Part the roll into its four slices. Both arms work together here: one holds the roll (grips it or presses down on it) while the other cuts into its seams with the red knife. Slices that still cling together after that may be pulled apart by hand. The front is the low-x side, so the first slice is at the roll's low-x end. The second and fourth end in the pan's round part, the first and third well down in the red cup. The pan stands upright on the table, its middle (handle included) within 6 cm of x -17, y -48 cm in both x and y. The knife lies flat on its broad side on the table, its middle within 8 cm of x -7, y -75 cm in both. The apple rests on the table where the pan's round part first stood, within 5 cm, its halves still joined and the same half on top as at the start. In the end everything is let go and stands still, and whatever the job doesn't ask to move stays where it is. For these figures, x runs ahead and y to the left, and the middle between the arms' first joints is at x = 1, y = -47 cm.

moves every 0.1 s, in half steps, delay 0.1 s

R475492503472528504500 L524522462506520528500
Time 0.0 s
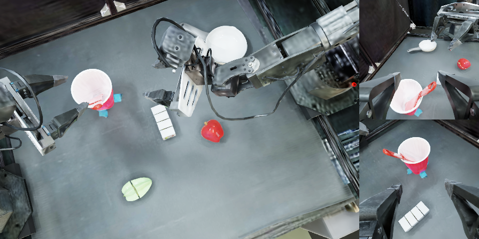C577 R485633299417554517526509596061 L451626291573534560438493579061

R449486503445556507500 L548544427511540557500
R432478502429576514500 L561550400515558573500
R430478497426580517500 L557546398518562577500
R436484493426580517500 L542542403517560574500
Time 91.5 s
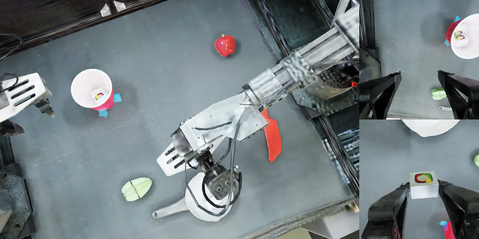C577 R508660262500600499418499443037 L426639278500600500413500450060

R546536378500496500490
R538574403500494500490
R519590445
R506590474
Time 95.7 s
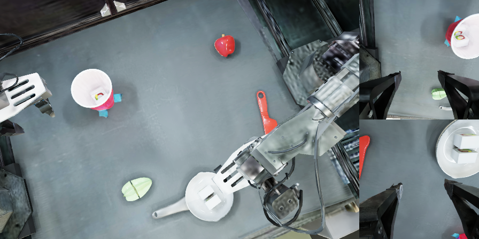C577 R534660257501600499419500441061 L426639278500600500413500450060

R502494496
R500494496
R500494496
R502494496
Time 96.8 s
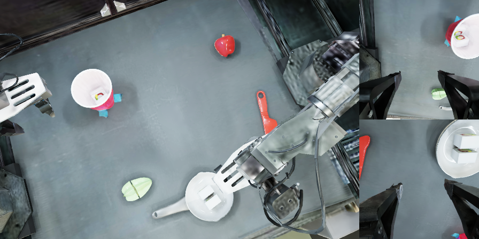C577 R534660257501600499419500441061 L426639278500600500413500450060

R502496496
R502496496
R501496498
R501496498
done
